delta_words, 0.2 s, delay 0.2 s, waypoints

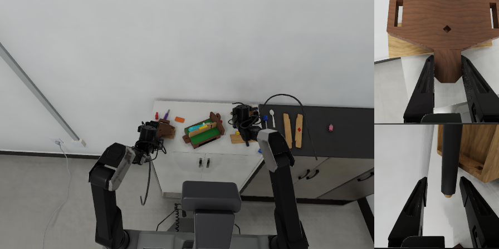R 251 887 678, -4 51 86, 12 85 -51, 38. L -143 880 524, 18 65 74, 97 3 -26, 28. Camera 927, 0 83 56, 100 0 0

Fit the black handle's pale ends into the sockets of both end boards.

R right 2 down 7 away 4 tipaway 0 close 38 L up 2 away 1 tipaway 1 ccw 1 close 28
